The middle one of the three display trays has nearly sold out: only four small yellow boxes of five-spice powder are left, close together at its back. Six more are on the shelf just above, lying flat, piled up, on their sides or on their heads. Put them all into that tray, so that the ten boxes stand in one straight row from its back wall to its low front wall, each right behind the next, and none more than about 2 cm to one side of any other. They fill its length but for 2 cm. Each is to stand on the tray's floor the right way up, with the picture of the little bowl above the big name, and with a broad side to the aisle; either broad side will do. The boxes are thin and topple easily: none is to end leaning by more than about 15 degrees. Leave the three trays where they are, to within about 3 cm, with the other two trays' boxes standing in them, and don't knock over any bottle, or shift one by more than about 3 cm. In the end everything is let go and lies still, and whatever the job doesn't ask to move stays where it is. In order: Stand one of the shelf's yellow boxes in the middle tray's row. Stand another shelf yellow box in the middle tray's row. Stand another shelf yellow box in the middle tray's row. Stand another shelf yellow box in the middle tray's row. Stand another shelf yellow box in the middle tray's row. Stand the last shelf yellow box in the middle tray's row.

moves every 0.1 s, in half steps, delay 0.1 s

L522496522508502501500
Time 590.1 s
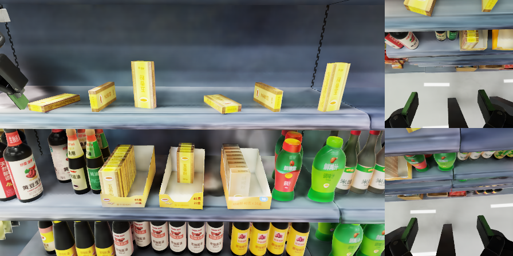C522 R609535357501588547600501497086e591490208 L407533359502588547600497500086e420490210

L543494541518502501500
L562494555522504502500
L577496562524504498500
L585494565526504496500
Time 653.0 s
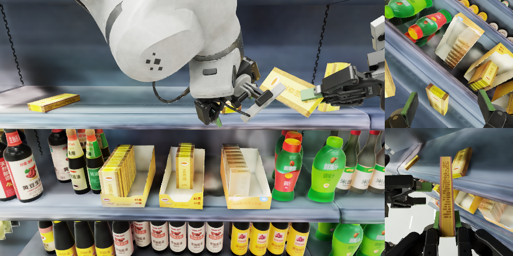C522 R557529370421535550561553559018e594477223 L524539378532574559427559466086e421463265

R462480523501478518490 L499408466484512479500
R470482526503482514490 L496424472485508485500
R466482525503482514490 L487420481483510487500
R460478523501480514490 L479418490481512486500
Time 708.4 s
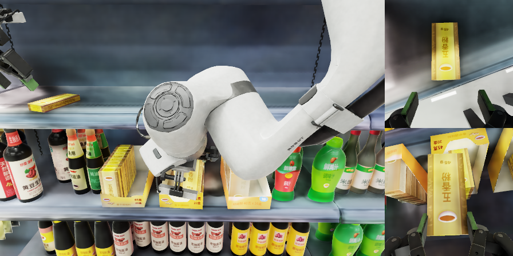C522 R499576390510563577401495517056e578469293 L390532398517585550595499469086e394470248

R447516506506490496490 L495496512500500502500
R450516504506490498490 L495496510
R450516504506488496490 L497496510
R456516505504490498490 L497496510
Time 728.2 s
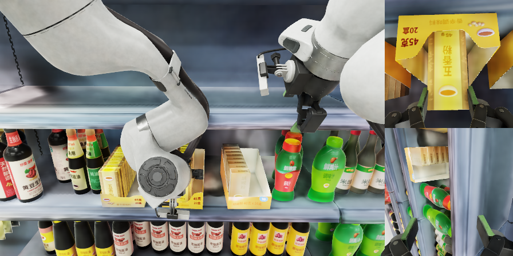C522 R556543381501577564501436577086e598471233 L491601409508553585400502508056e437475308

L496502498
L496502498
L496502498
L496502498
L496502498
L496502496
L498502496
L498502496
L498502496
L498502496
L498502496
L498502496
L498502496498500500530
L498502496498500500530
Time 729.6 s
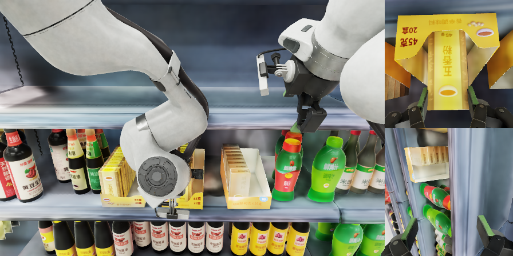C522 R556543381501577564501436577086e598471233 L491601409508553584400502508056e436475309

L498502496498500500530
L500496504502500500521
L504490506504500500511
L504490506
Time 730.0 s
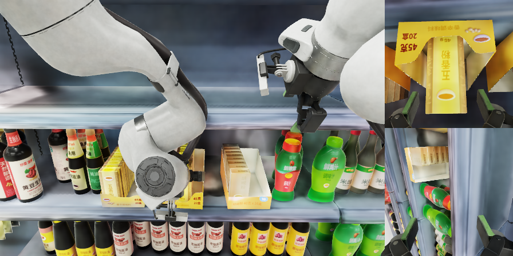C522 R556543381501577564501436577086e598471233 L490603408508555583400502508085e436475309

L504490506
L504490506
L504490506
L504492506
L504494502
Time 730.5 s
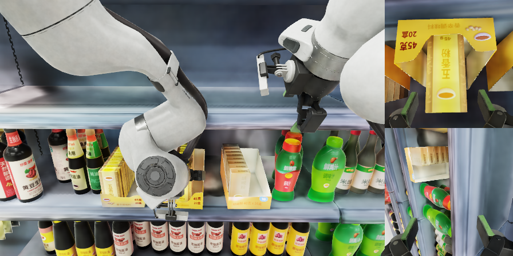C522 R556543381501577564501436577086e598471233 L490602408508554584400502508086e436475309

L504496500
hold
L501494490
L499490484
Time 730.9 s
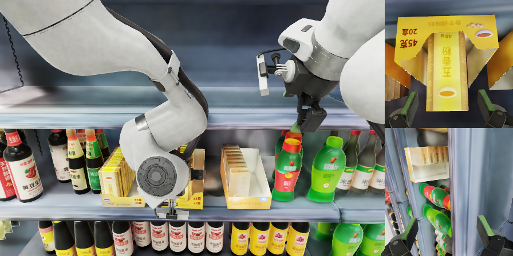C522 R556543381501577564501436577086e598471233 L491601409508553584400502508086e436475308

L493474459
L489462437
L483442406
L481428382
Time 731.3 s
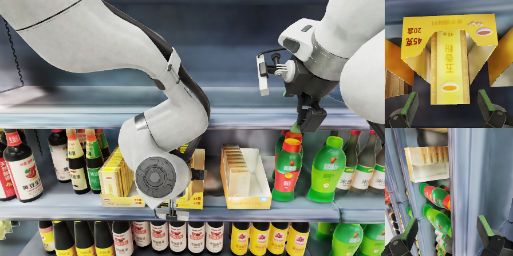C522 R556543381501577564501436577086e598471233 L492599405509553584400501510086e436473304

L476420370
L473416363
L472436399
L473460434
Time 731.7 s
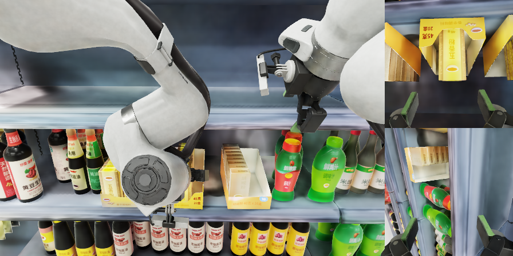C522 R556543381501577564501436577086e598471233 L492589390509552585400503509086e432467289

L477482464
L481498480494496504500
L489506485494496504500
L493506489494498502500
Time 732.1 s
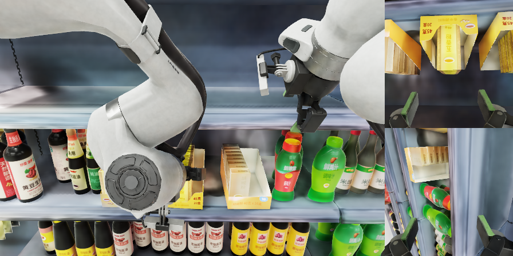C522 R556543381501577564501436577086e598471233 L489585385509551585400502509086e429464280

L495504492
L496500494
L496498498
L496496500
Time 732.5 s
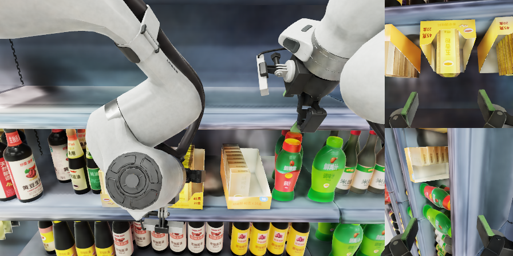C522 R556543381501577564501436577086e598471233 L489586383508553584400502509086e429464280

hold
hold
hold
hold
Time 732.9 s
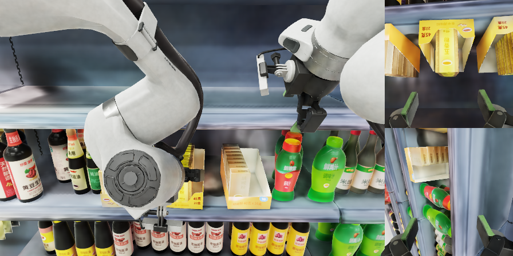C522 R556543381501577564501436577086e598471233 L488585383508553584400502508086e429464279

hold
hold
hold
hold
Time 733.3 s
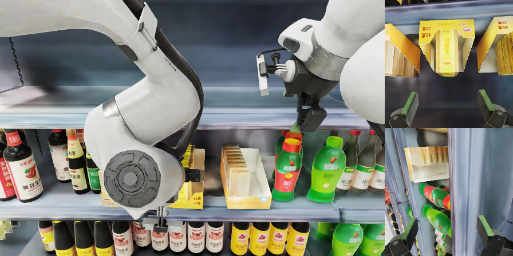C522 R556543381501577564501436577086e598471233 L488585383508553584400502509086e429464279

hold
hold
hold
hold
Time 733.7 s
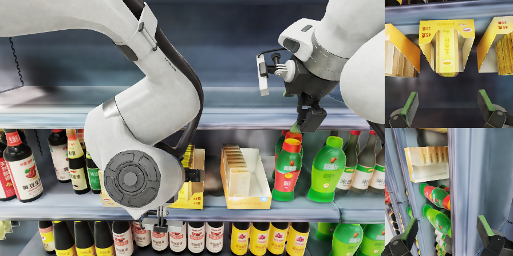C522 R556543381501577564501436577086e598471233 L488585383508553584400502508086e429464279

hold
hold
hold
hold
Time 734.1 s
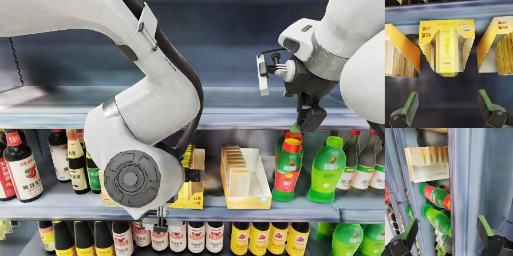C522 R556543381501577564501436577086e598471233 L488585383508553584400502508086e429464279

done
